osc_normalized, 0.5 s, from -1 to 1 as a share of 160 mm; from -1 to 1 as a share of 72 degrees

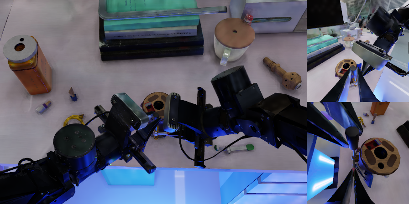R 262 -38 66, 10 71 -70, 99 -10 3, 4. L 264 8 138, 64 -74 -23, -75 -66 2, 10. Camera 6 3 682, 48 1 -88, 0 -100 -1

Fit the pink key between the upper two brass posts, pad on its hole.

[0.011, 0.000, 0.000, 0.000, 0.000, 0.000, 1.00, 0.001, 0.002, -0.023, 0.003, 0.006, -0.003, 0.92]
